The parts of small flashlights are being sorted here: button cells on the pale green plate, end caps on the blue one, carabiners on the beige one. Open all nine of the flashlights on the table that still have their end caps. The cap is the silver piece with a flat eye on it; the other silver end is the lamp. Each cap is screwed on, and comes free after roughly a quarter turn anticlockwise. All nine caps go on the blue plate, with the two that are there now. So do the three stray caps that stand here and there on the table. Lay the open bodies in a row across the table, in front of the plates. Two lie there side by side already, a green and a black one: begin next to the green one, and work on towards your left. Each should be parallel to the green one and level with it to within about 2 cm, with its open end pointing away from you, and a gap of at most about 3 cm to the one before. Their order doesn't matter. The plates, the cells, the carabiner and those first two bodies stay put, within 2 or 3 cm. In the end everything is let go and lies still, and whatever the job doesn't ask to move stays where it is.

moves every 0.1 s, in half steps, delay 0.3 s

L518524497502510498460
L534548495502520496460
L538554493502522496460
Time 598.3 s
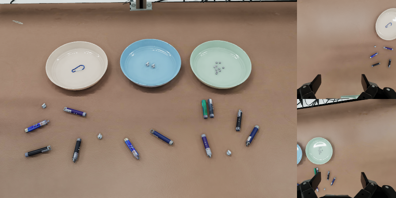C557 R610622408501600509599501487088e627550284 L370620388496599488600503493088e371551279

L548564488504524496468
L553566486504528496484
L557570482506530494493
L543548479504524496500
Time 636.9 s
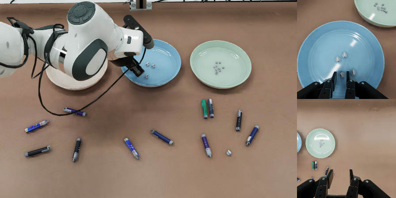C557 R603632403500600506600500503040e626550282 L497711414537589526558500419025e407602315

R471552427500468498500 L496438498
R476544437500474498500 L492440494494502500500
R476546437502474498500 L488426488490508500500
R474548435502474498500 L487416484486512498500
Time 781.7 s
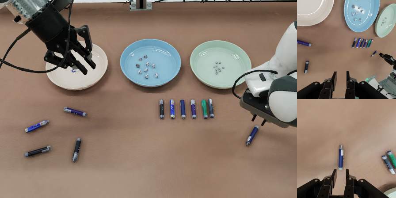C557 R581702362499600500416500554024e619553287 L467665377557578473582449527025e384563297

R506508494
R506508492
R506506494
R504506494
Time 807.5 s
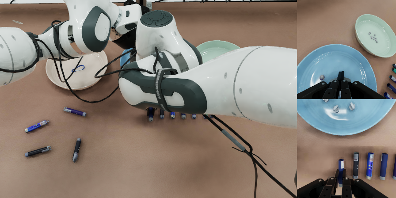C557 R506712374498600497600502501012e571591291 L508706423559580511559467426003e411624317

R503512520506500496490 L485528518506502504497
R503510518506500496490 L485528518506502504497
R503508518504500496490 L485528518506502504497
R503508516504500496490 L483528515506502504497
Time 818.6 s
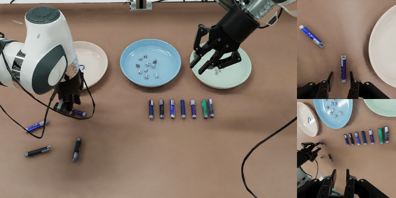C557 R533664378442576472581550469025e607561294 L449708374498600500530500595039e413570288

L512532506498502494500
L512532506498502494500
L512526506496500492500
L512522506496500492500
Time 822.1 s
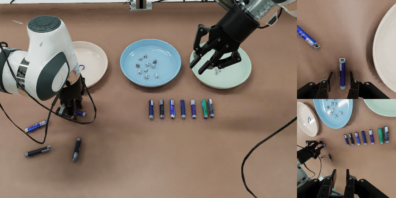C557 R533664378442576472581550469025e607561294 L450714375499600500531500595039e414573290

L504502502500500498460
L502502502500500500462
L502502502500500500478
L502502502500500500488
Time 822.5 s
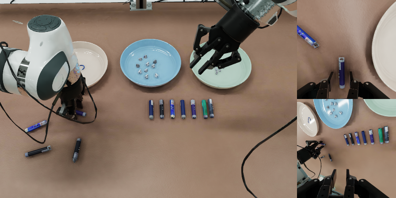C557 R533664378442576472581550469025e607561294 L450714375500600500531500595030e414573290

L502502502500500500488
L502502502500500500488
hold
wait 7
R500500502500500500510 L500472500
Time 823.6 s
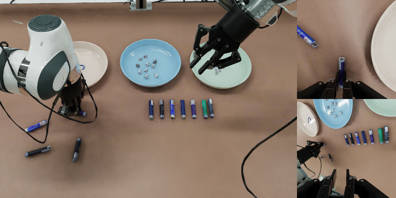C557 R533664378442576472581550469025e607561294 L450714375500600500531500595012e414574291

R500500502500500500510 L500442500
R500500502500500500509 L500430500
L498416496504508492490
L496410492509516484490
R488504500492508500500 L499408482513528476490
R476506499482518501500 L501410476517534473490
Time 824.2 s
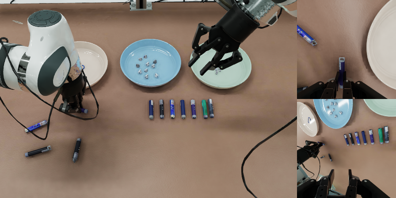C557 R533664378442576472581550469035e607561294 L452709377502600501531499595012e413572290

R466510499472528499500 L509420468519540473490
R462514499466532499500 L517428463521542475490
R464516501462534497500 L527440461523544477490
R464514503460536495500 L531450461523546481490
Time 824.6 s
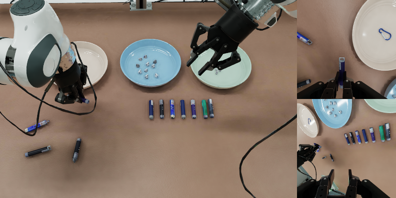C557 R530664377440574471578548459035e607561295 L455699379514599507545488588012e407566287

R466512505460536493500 L533460463525548485490
R468508505460534493500 L531466467524548487490
R470508503460534491500 L531470469526548491490
R470506503458534491500 L527470471526548493490
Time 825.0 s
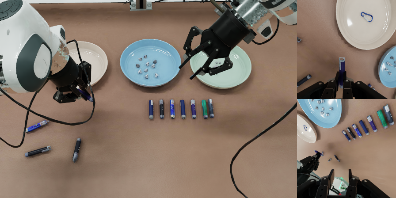C557 R526666376436570470569536437035e606563296 L461694376528595512562472573012e402562285

R470506501458534491500 L527472473528548495490
R472508501458532491500 L525472473528548495490
R472508499458532489500 L523472475528548497490
R474508499458532489500 L521474475530548499490
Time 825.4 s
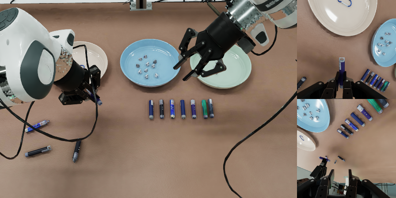C557 R523667376433568470557520421035e604564297 L468693374535592516575462554012e400561285

R474508497458532487500 L521476477530546501490
R474508497458530487500 L521478477530546501490
R474508497458530487500 L521480479530546503490
R474510497460530487500 L519484481532546503490
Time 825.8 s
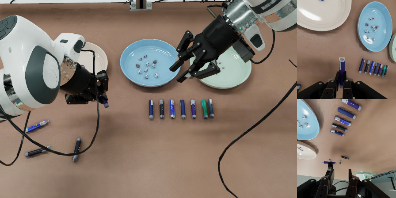C557 R520668376432566469541500409035e603566299 L473691372542589518584454528012e399561286

R476510497460530487500 L519486483532546505490
R476510497458532487500 L519490483532546507490
R478510497458532487500 L519492485532546507490
R478510499459532485500 L520494487534546507490
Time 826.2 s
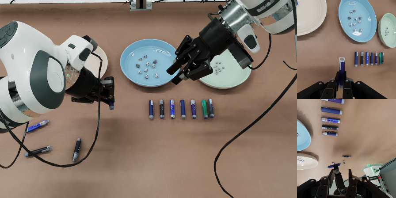C557 R518669375431564468524478405035e602567299 L479689370547586520588452500012e399561287

R480512499461530485500 L520494487534546507490
R480510499461530485500 L520494489534546509490
R480510499461530485500 L522492491534544509490
R480512501461530483500 L522490491534544509490
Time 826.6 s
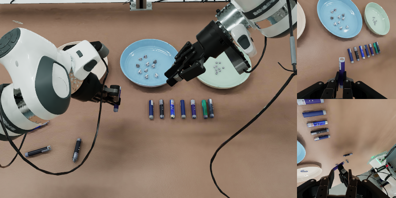C557 R515671374429563467504457410035e601567299 L483689369550584522586457472012e398562288

R480512501461530483500 L524490493534546509490
R480512501461532483500 L524490493534546509490
R480512501461532483500 L524490495534546511490
R482514503461532483500 L524492497536548511490
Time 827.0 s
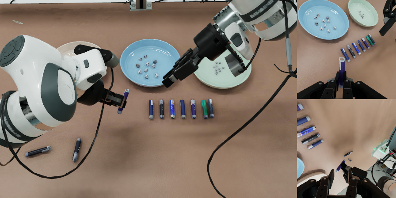C557 R513672373429561466483438423035e600568300 L487689367552582524576467444012e397563290

R484514503461532481500 L526492497536548513490
R484514505461532481500 L526492497536548513490
R484514505463530481500 L526492497534544511490
R484514505463530481500 L524490497532540511490
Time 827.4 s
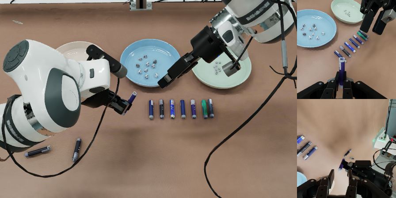C557 R512673372428560466468427440035e599569300 L490689366554581524565479427012e397564292

R480516505469526483500 L518490499524528507490
R478518503473524485500 L512490500516518505490
R470524501482516489500 L508490502510510502490
R468528499490508494500 L506488502508508502490
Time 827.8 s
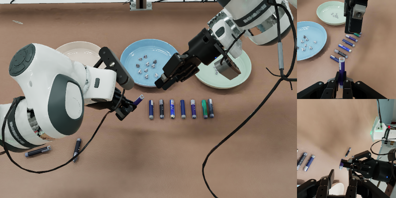C557 R510674371428560465453421462035e598569300 L493689365554580524549494413012e397565293

R468530497 L504488502508506500490
R470528499 L504490502508506500490
R474522503 L504490500506506500490
R476518503 L504492500506506502490
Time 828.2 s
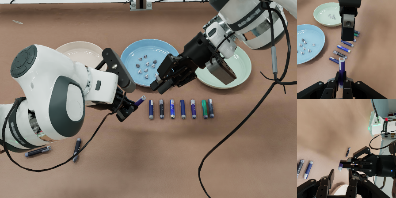C557 R507676369428560465446420474035e597571300 L494689365554580525546497411012e397566294

R476514503 L504490500506506502490
R474514503 L504490498506506502490
R474516501 L504490498506504502490
R476514503 L504490498506504502490
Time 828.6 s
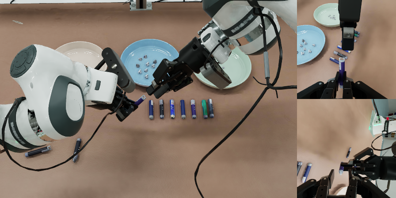C557 R505679368428560465446420474035e595572300 L494689365555580525545497411012e397566294

R480512505 L504490498506504502490
R484510507 L504490498506504502490
R486506508 L504490498506504502490
R488506508 L502492498
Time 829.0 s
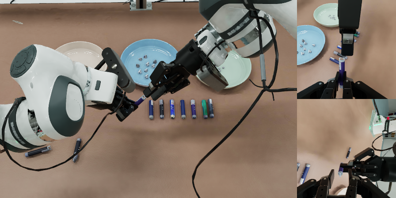C557 R503680368428560465446420475035e594573300 L494689365555580525545497411012e397566294

R488506508 L500494498
R488506508 L498496496
R488506508 L496496496
R488506508 L496498498
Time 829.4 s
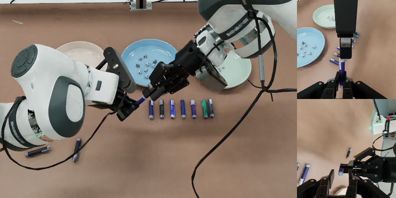C557 R503680368428560465446420474035e594573300 L495688366555580525543499410012e397566294

R490506506 L496498496
R492506504 L496498496
R496504502 L496498496
L494498498
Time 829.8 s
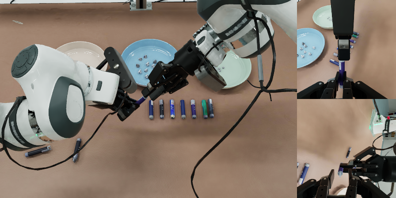C557 R502680368428560465446420474035e594573301 L495688366555580526543499410012e397566294

L494498498
R504498502 L494498498
R504498502 L494498498
L494498498
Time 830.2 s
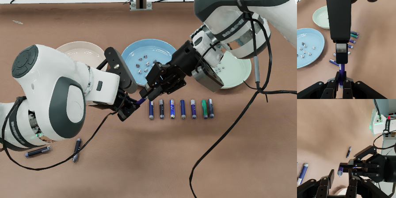C557 R501681368428560465446420474035e593574301 L495688365555580526543499410012e397566294

L494498498
L494498498
L494498496
L496498496
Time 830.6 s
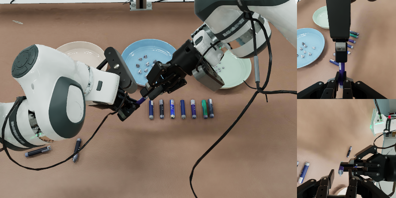C557 R501681369428560465445420474035e593574301 L495688366555580526543499410012e397566294

L496498496
R498500500 L496498496
R496504500 L494498496
R496504500 L494498496
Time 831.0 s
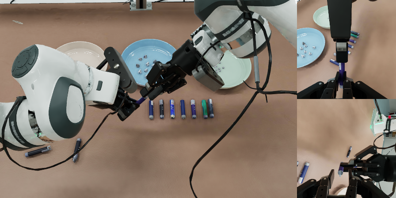C557 R501681369428560465445420474035e593574301 L495688366555580526544499410012e397566294

R498504500 L494498496
R498504500 L496496496
R498504502 L496496496
R498504502 L496496498
R498504502 L496496498
R498504502 L496496498
R498504502 L496496498
L496496498
L496496498
L496496498
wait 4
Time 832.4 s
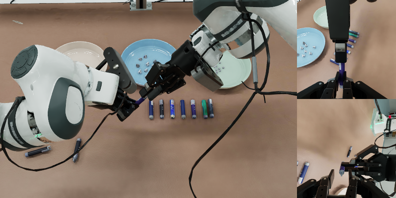C557 R501682369428560465445420474035e592575301 L494688365554580526544500410012e397565294

hold
hold
hold
hold
hold
hold
hold
R500498500
R500496500
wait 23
R502502498500500500464
R502502498500500500464
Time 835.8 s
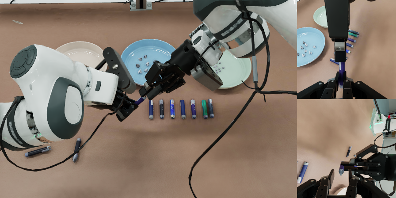C557 R501681369428560465446420474035e592575301 L494688365554580526544500410012e397565293

R502502498500500500466
R502502498500500500481
hold
hold
